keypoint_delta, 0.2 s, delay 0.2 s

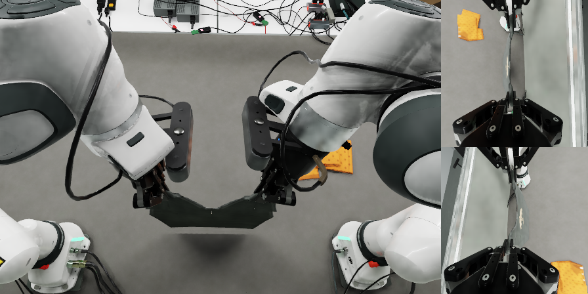R 93 496 111, -28 90 -33, -1 34 94, 12. L -96 500 113, 17 95 -26, 1 -26 -96, 12. Camera 1023, 3 92 39, 100 -3 0

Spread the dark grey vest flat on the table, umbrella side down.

R499500501501505513501497490 L501498499501503512501497490
